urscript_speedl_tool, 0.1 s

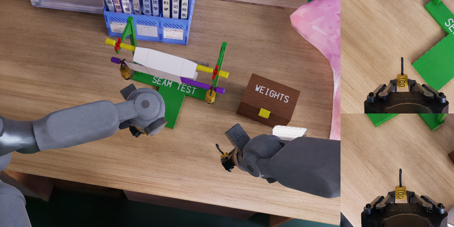R 170 1117 325, -14 95 28, 80 -5 59, 23. L -79 1116 414, -7 98 20, 83 -6 55, 23. Camera 1163, 0 92 39, 100 0 0

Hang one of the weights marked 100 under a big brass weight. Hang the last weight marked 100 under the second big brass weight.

speedl(in_tool([0.039, 0.018, -0.011, -0.16, 0.45, 0.32]), a=5) # right
rq_move(224) # right
speedl(in_tool([0.012, 0.009, -0.015, -0.23, 0.27, 0.65]), a=5) # left
rq_move(224) # left
